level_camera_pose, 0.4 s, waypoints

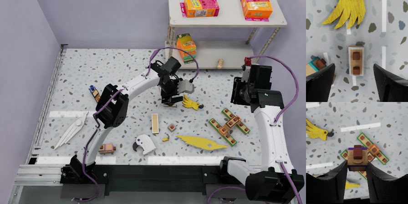R 352 742 441, 9 76 64, 99 -1 -13, 31. L 97 908 532, 50 87 -3, -8 1 -100, 69. Camera 961, 0 87 49, 100 -1 0
R588685360509576564599499487031 L524727383550587497492501400069

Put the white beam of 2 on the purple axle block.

R588685360509576564599499487000 L525728383550586496492500400069
